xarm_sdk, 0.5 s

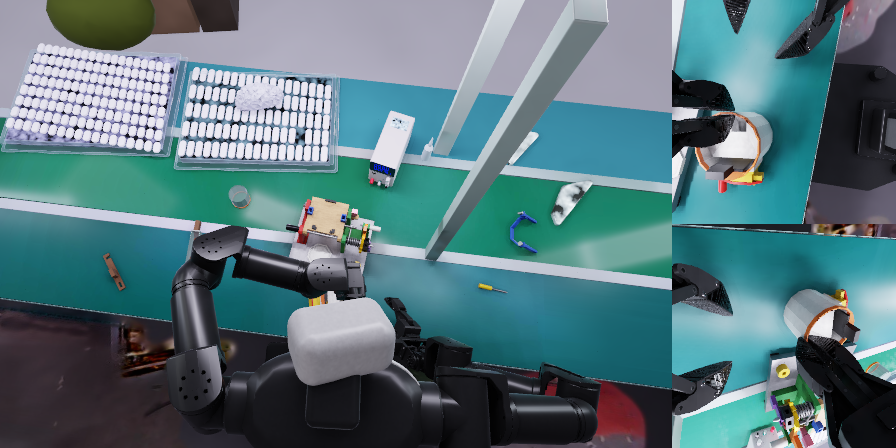R 257 -134 58, 61 38 -69, 79 -27 55, 58. L 283 -29 80, 1 0 -100, -11 99 0, 3. Camera 49 -5 1389, 34 2 -94, 5 -100 0
right.set_servo_cartesian([257.1, -133.9, 58.3, 141.2, -27.7, 91.9])
right.set_gripper_position(535)
left.set_servo_cartesian([283.2, -29.0, 79.9, -179.8, 0.4, -174.0])
left.set_gripper_position(23)

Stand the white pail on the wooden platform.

right.set_gripper_position(536)
left.set_servo_cartesian([282.9, -28.9, 113.8, -179.9, 0.4, -174.0])
left.set_gripper_position(0)
